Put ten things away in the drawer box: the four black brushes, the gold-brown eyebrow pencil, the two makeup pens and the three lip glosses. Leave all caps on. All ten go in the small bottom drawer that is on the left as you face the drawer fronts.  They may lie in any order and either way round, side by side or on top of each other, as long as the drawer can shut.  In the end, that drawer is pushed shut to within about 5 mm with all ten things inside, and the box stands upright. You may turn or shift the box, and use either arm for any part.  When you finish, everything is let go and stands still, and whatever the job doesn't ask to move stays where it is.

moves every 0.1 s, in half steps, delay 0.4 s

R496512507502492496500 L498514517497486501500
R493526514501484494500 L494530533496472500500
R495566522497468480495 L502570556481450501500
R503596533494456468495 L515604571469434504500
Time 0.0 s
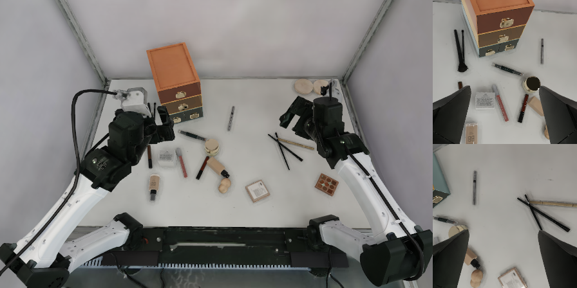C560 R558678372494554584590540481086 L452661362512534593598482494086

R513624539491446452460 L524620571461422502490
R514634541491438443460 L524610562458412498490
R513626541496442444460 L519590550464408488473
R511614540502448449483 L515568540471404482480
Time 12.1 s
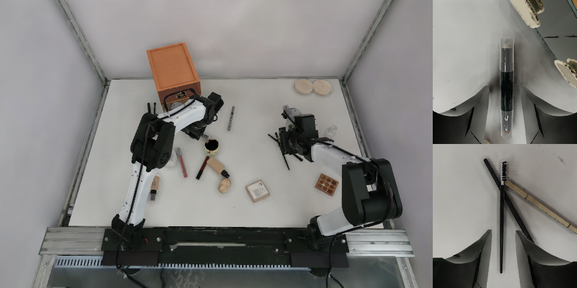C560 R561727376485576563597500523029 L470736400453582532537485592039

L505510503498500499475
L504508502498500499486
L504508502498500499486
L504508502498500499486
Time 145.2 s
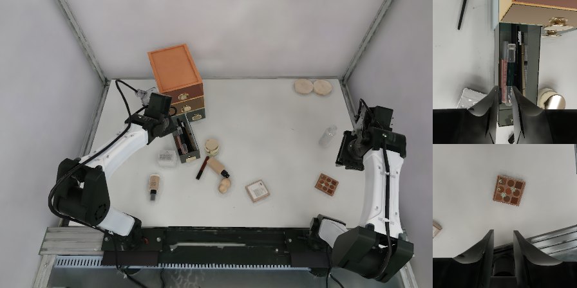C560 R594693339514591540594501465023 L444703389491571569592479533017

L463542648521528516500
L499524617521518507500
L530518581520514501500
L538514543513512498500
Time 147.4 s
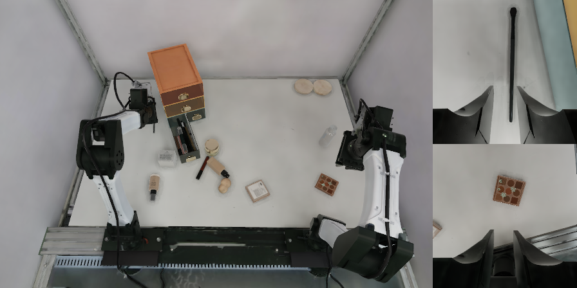C560 R594693339514591540594501465023 L425730417491570571599501512027

L517482516508506497500
L517482516508506497500
L516484513506506497500
L511486510506504497500
L506490505
L502494501
L502496501
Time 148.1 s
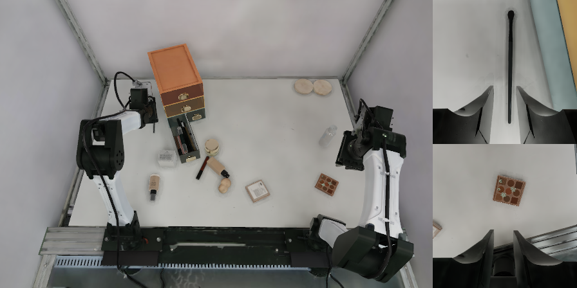C560 R594693339514591540594501465023 L426729418492568573599500510027

hold
hold
L500512500498500499500
L501526503496500500500
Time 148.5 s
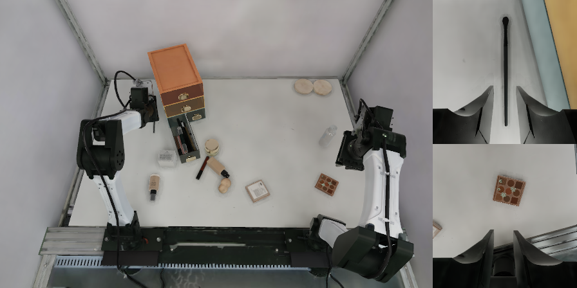C560 R594693339514591540594501465023 L427728419494567574600499509027

L501536503493500501500
L502544501491500500500
L501538498491500500500
L500530500493500501500
L501522503
L500520500
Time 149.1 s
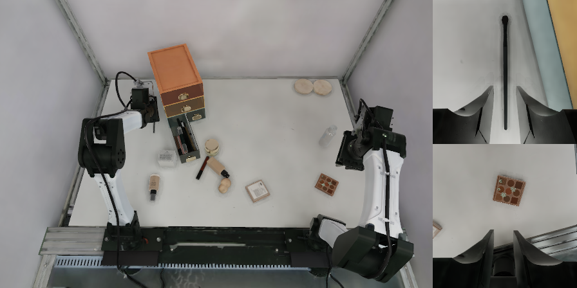C560 R594693339514591540594501465023 L427732419494569572600500509027

L499522497496500500500
L499522497
L499520497
L500518496494500499500
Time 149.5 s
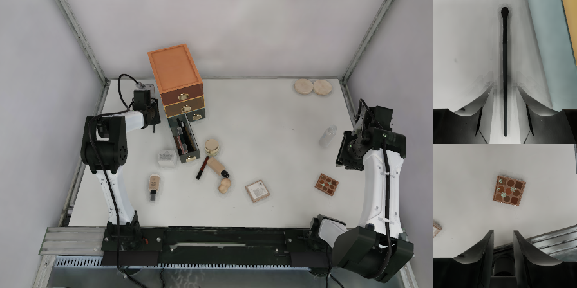C560 R594693339514591540594501465023 L427735419493571570600500509027

L500520491493500501473
L498520490493500501473
L499520486491500500484
L499520486491498500500
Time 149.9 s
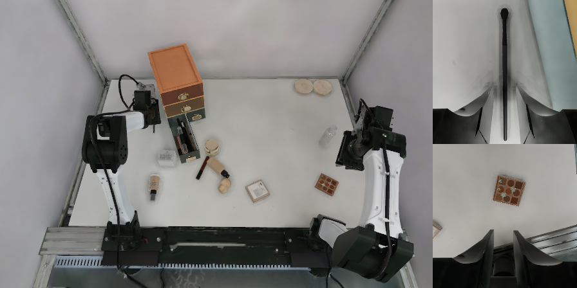C560 R594693339514591540594501465023 L427736420494570571600500509027

L499520486491500500500
L498520487491500500500
L495502479487498502497
L494484472483496502497
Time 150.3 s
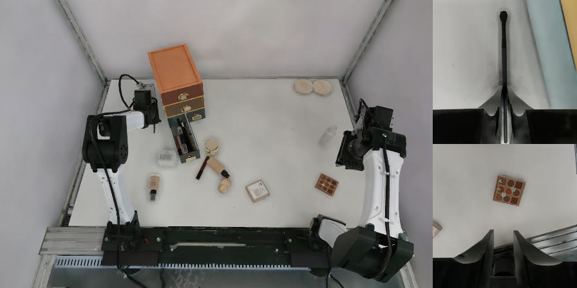C560 R594693339514591540594501465023 L428736421494570571600500509004

L486466420479490505497
L479448369476482508497
L485432314469472511497
L495420287467462515497
L515420287467458515497
L528434280463454514497
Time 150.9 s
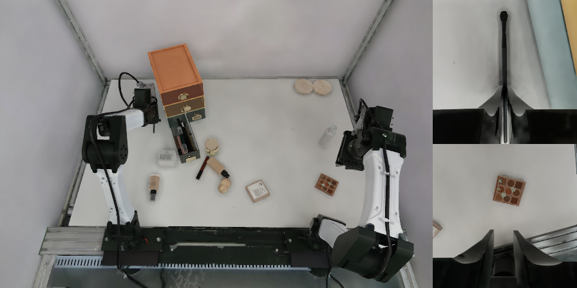C560 R594693339514591540594501465023 L427734415493574567600501510004

L541444289466458514497
L547446299470460514497
L579450342481470510497
L606446389493476505497
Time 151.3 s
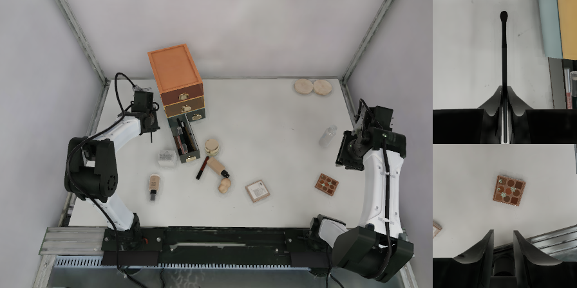C560 R594693339514591540594501465023 L433715391483577561598506520004

L610474481502482501497
L597514551504482500497
L547560582499480506497
L515574583498482508497
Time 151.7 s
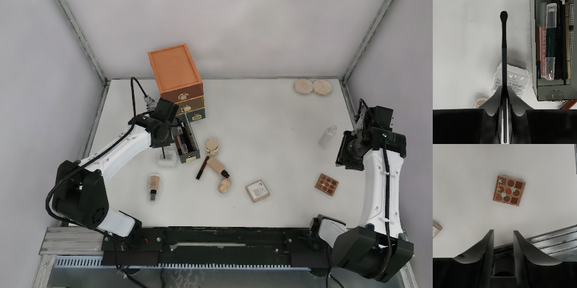C560 R594693339514591540594501465023 L452705369480581555597507524004

L484556557500486509497
L467534541503486508497
L465514524503490506497
L468508513503492508497
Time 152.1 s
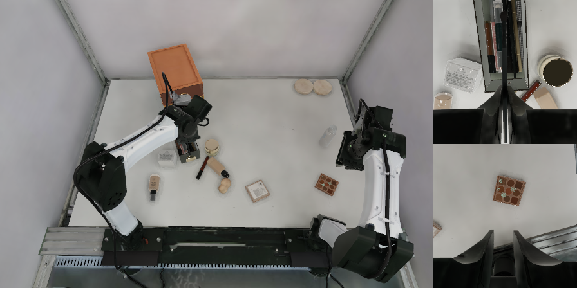C560 R594693339514591540594501465023 L469711377480582553596507526004

L471506503500494509497
L470508498497494510497
L468508497497494510497
L468508497497494510497
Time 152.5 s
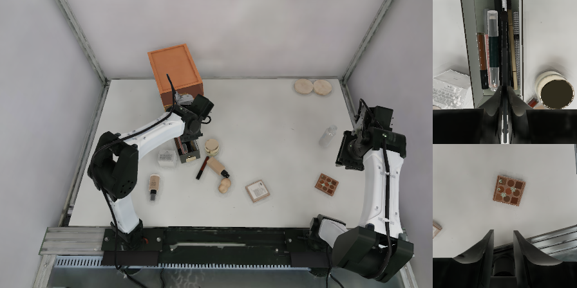C560 R594693339514591540594501465023 L469714382479581554596505529004

L468508497497494510497
L469508495496494512497
L467508494496492512497
L470508493496494512497
L471508494496494512497
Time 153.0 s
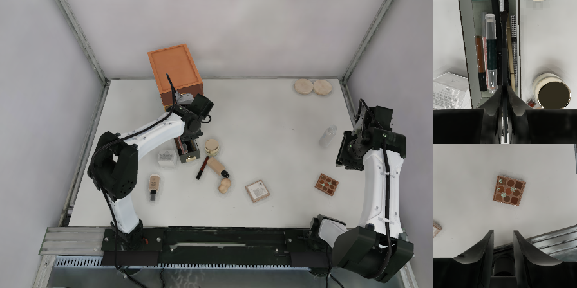C560 R594693339514591540594501465023 L469714383480581555596504529004

L472510492494494511497
L472510492494494511497
L472516497494494508497
L475522500492494503497
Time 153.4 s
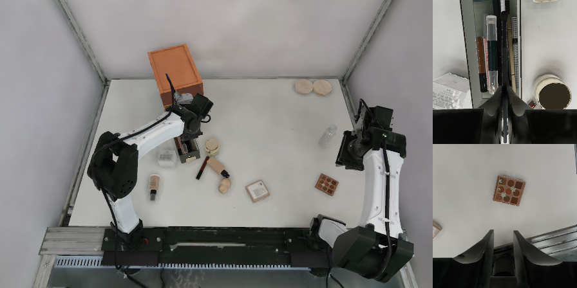C560 R594693339514591540594501465023 L469714383479581555595504529004

L464532513493490505497
L460540524493486505497
L465548527498488504497
L475550530504488497497
L482550522509492496497
L480558508506494497497
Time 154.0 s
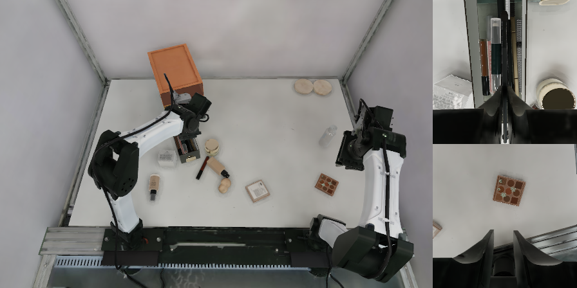C560 R594693339514591540594501465023 L466717385477582553594505533004

L474564489499494502497
L472560481493496505497
L475542482493496505514
L476534481493496505512
